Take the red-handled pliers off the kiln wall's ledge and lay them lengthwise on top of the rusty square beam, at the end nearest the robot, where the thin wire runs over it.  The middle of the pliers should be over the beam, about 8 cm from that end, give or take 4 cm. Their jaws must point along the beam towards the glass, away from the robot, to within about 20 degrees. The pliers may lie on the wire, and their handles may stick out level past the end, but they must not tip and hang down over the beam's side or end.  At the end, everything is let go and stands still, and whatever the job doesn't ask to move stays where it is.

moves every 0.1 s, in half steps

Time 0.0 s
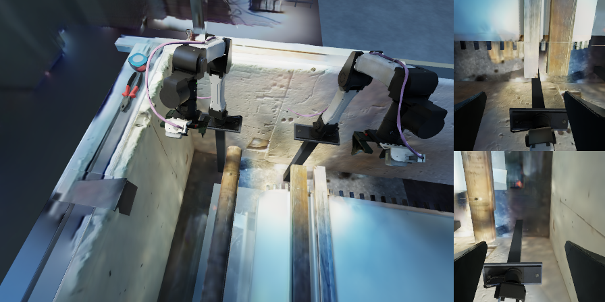C561 R465656353490588454401497514087 L612658333494590456401501514087

R484488509498502501500
R468476519496504501500
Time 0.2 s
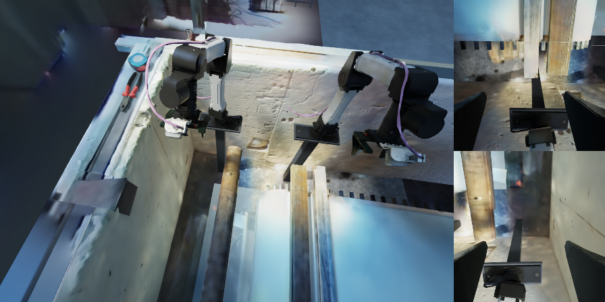C561 R464656354490589455401497515087 L612658333494590456401501514087

R450462528491506505500
R442450529482504508500
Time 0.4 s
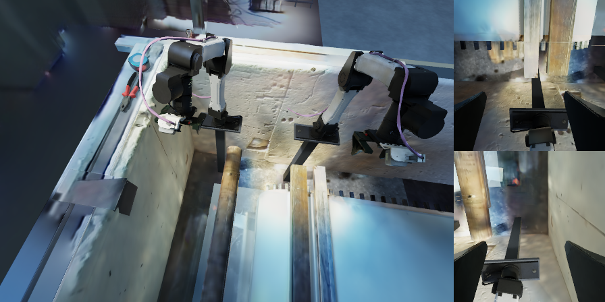C561 R459655357488589455402496519087 L612658333494590456401501514087

R441448533480504509500
R445448539478502509500
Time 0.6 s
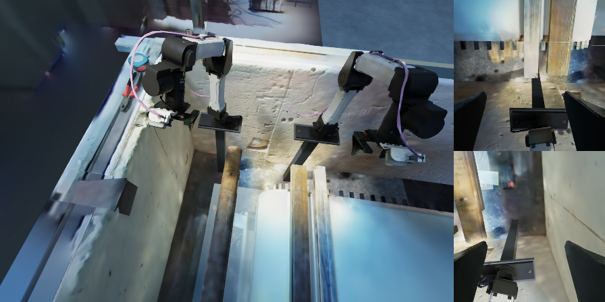C561 R453653360485587454403495523087 L612658333494590456401501514087

R449444544475502512500
R451444545475502512500
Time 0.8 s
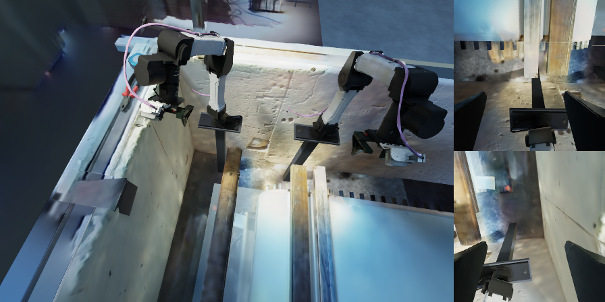C561 R448651364482585451404495527087 L612658333494590456401501514087

R451446545475502514495
R450448541475502514495
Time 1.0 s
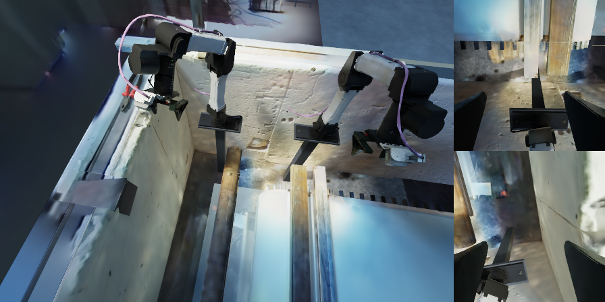C561 R443649369478583449405494531084 L612658333494590456401501514087

R450452541475502514495
R448452542474502517500
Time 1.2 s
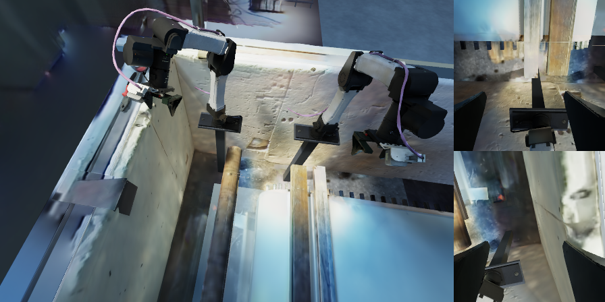C561 R437647373475581446406494535082 L612658333494590456401501514087

R450454541473502519500
R453456542473502519500
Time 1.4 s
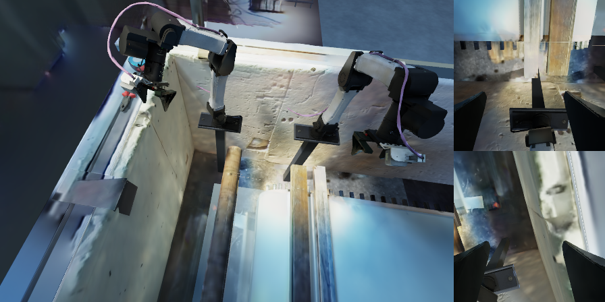C561 R432645378469576443408492539081 L612658333494590456401501514087

R455462544474502517500
R455470542475500514500
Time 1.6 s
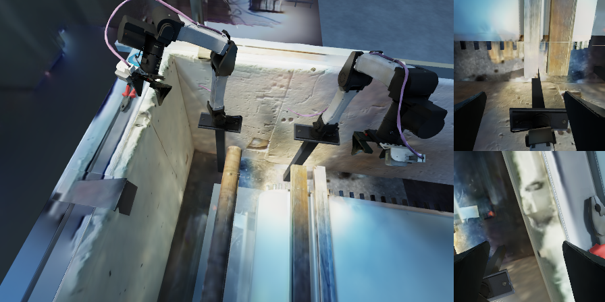C561 R427643383464572440410491544081 L612658333494590456401501514087

R454478540477500514495
R454480540479500513495
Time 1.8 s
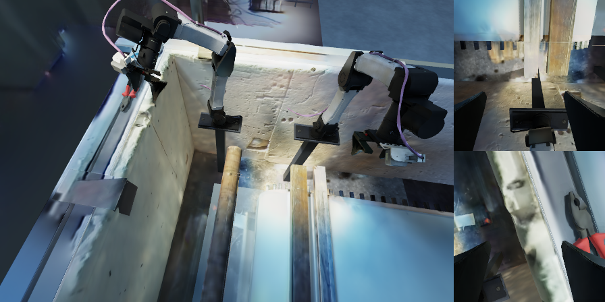C561 R422641388460568438412491547078 L612658333494590456401501514087

R452484540480498510500
R448486540480498510500
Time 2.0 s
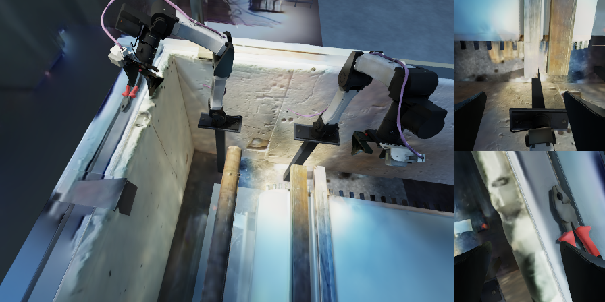C561 R418641392457565437414491550076 L612658333494590456401501514087

R443488539482498510500
R447484538483498512500
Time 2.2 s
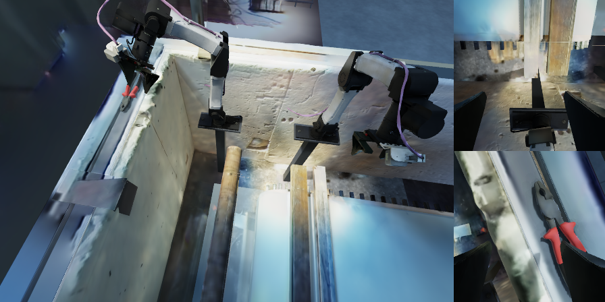C561 R413642397456563436415493552076 L612658333494590456401501514087

R464480524487496512500
R468474519490494514500
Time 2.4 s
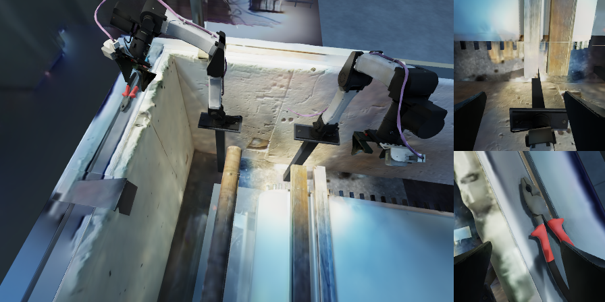C561 R410643400455561435415494553076 L612658333494590456401501514087

R472470517490494516500
R473474519492494513500
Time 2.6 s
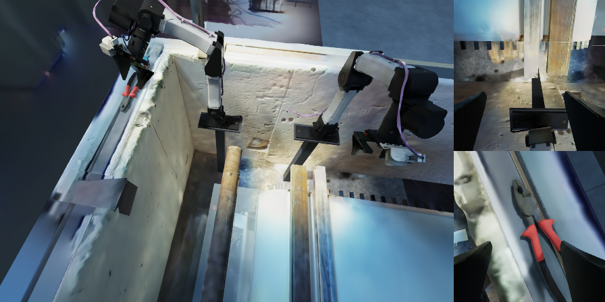C561 R408642402454559434416493553076 L612658333494590456401501514087

R478478516493496511500
R483478507495494510500
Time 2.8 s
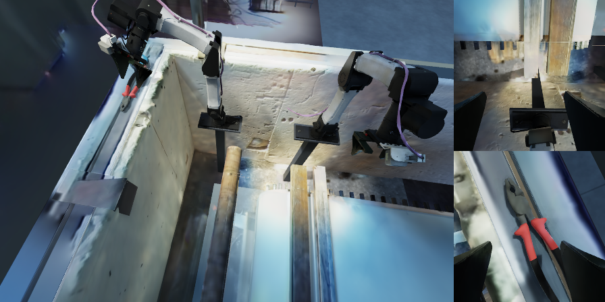C561 R406642403453559434416493553076 L612658333494590456401501514087

R487478506494496508500
R488478508496496508500
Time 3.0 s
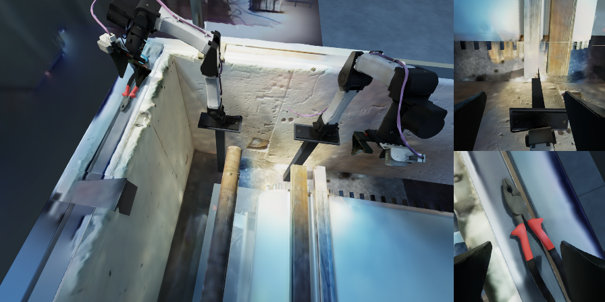C561 R405642404454558433415493553076 L612658333494590456401501514087

R487480511496496508500
R487482511496496508500
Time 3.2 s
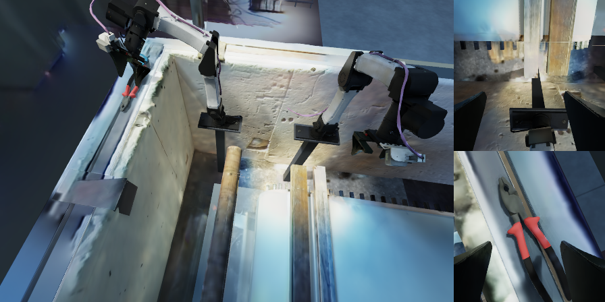C561 R404642405454558433415493553076 L612658333494590456401501514087

R487482511496496508500
R490480507496496508500
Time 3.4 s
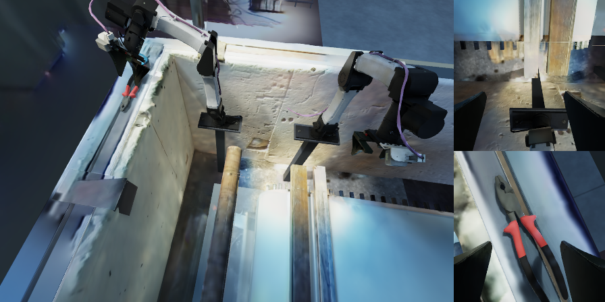C561 R404642406454558433415493553076 L612658333494590456401501514087

R492480502496496508500
R496480499496496508500
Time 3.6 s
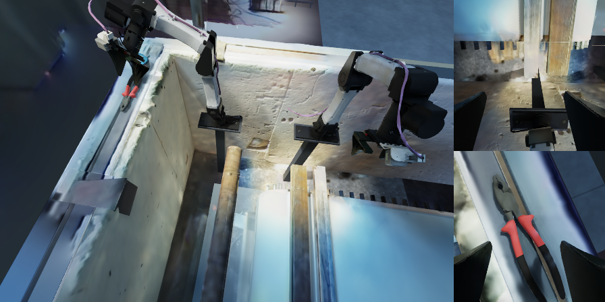C561 R403642407454558433415493552076 L612658333494590456401501514087

R497480497496498508500
R497480499496498508500
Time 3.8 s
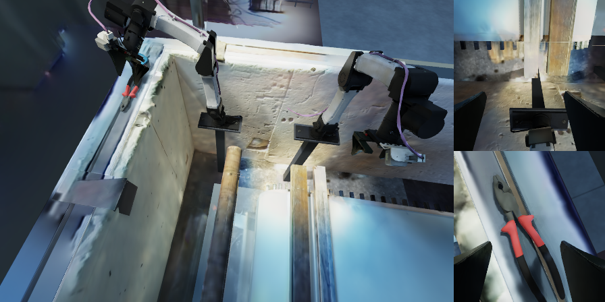C561 R403642407454558433415493552076 L612658333494590456401501514087

R497482499496498508500
R497484499495498506500
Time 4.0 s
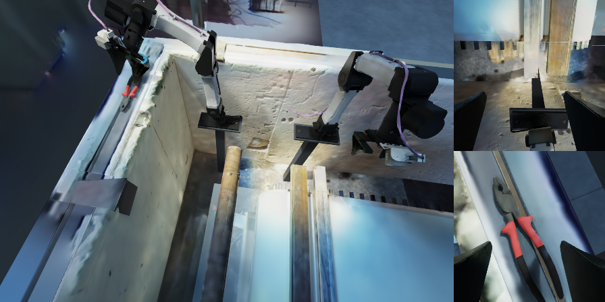C561 R403641407453557432415492552076 L612658333494590456401501514087

R497490499
R497494499
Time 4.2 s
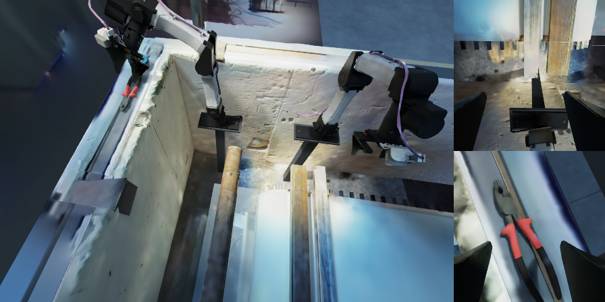C561 R403640407453555432415491552076 L612658333494590456401501514087

hold
hold
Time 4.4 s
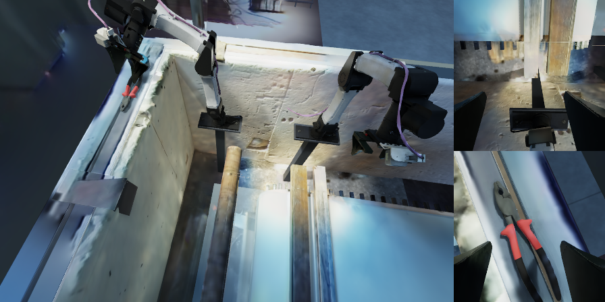C561 R403640406453555431415491551076 L612658333494590456401501514087

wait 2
R499518492503490503500
R496532482504480505500
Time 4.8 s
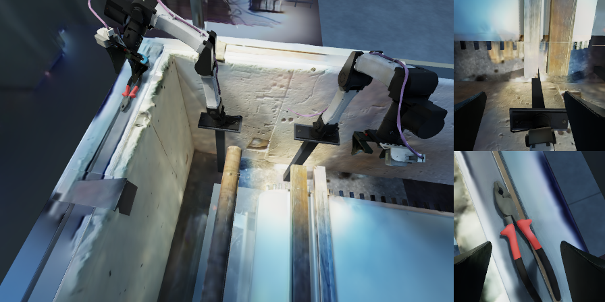C561 R402640406454555431414491550076 L612658333494590456401501514087

R497550476504470507500
R497552476504468507500
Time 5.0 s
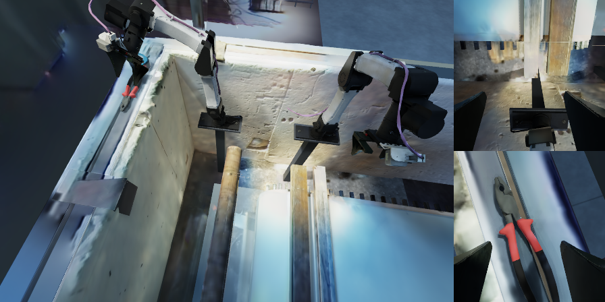C561 R402644406457556429411489545076 L612658333494590456401501514087

R498546475502470508500
R498540475502472508500
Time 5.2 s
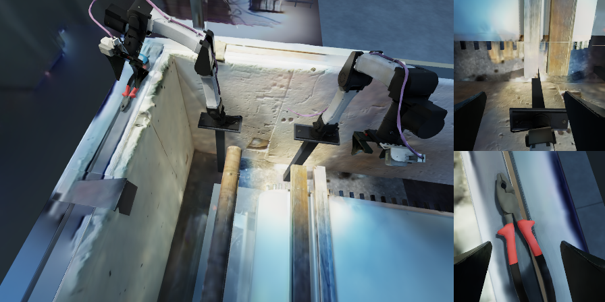C561 R402646405461555427409487539076 L612658333494590456401501514087

R502538479502476506500
R502536480501478504500
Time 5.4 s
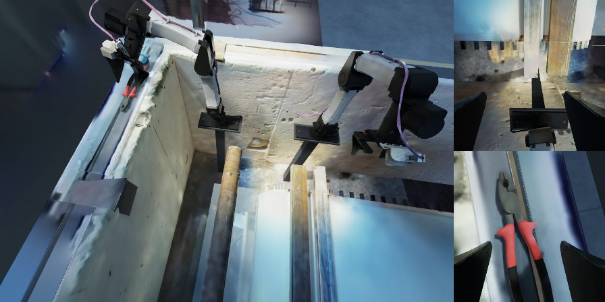C561 R402648404463555425407484534076 L612658333494590456401501514087

R502534480500480500500
R503528482499484498500
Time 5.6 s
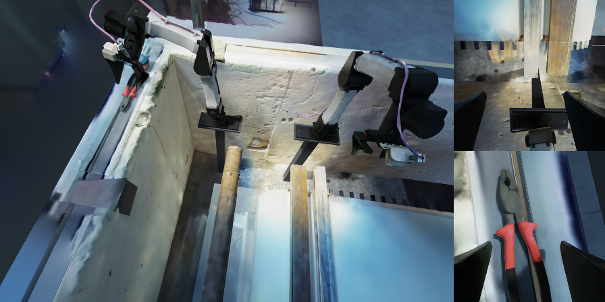C561 R401650404465555424406483531076 L612658333494590456401501514087

R503530482499486498500
R505530484499488496500
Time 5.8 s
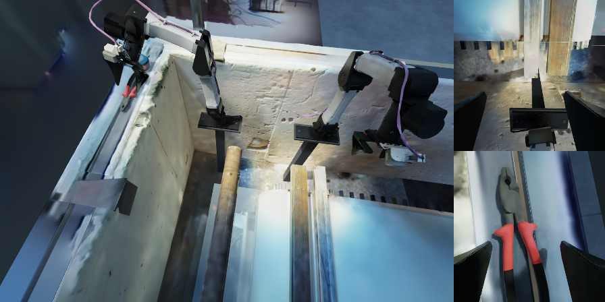C561 R401651404467555423406482529076 L612658333494590456401501514087

R507532483499488496500
R505526484499490496500
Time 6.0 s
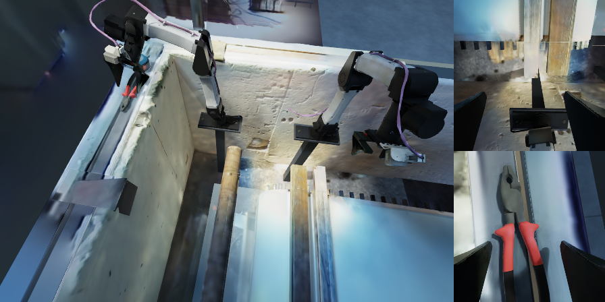C561 R401652404468555423405482527076 L612658333494590456401501514087

R505522484498492494500
R506518486498494494500
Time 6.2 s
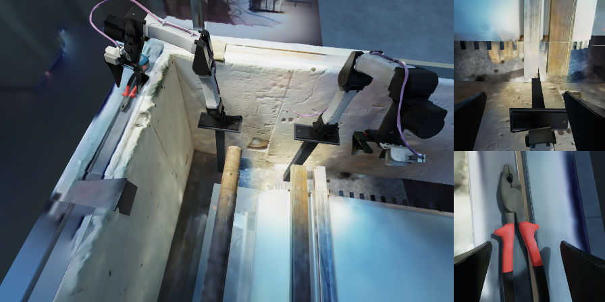C561 R401652404468555423405482526076 L612658333494590456401501514087

R508516485498496494500
R508516485498496494500
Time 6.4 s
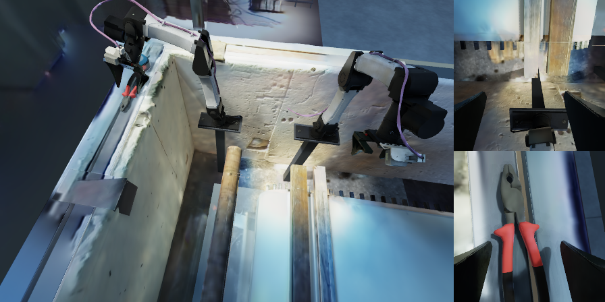C561 R401653403469555422405482526076 L612658333494590456401501514087

R508516485498496494500
R505508490
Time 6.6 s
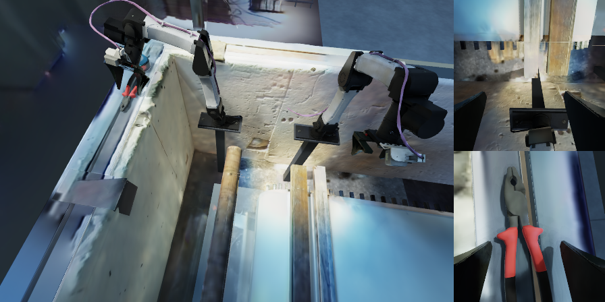C561 R402653402470554421404484525076 L612658333494590456401501514087

R503508497
R504508499
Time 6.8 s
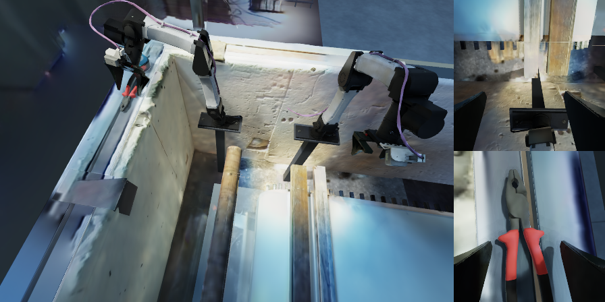C561 R402653402471553420404484524076 L612658333494590456401501514087

R503508501
R501508504
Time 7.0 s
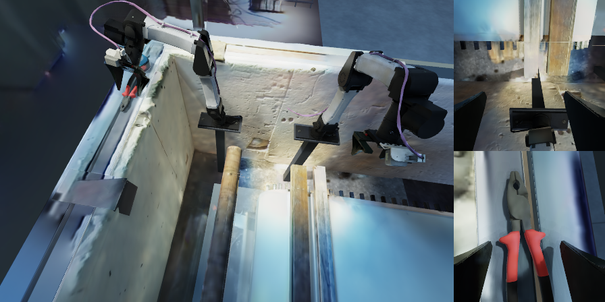C561 R402653401471553420404484524076 L612658333494590456401501514087

R502508506
R500508506
R500508506
R501506504
R501506504
R499506504
R499506504
R499506504
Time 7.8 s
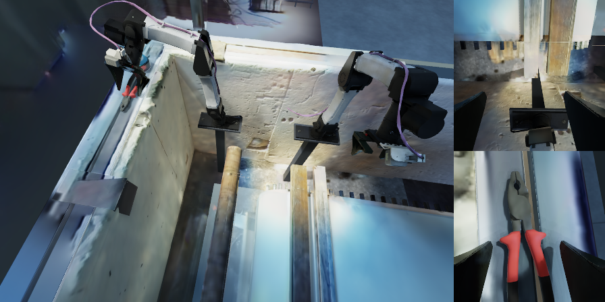C561 R402653401471553420404483524076 L612658333494590456401501514087

R499506504503500497460
R499506504503502497460
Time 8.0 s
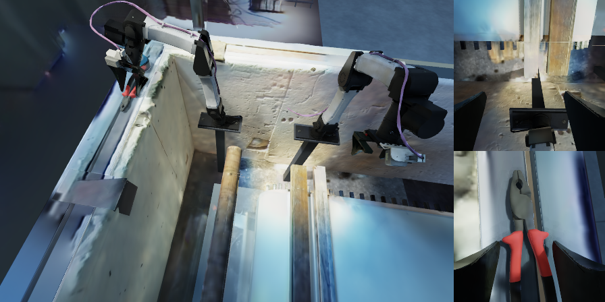C561 R403654401472554421404485524055 L612658333494590456401501514087

R495502504503500501460
R497502503500500500460
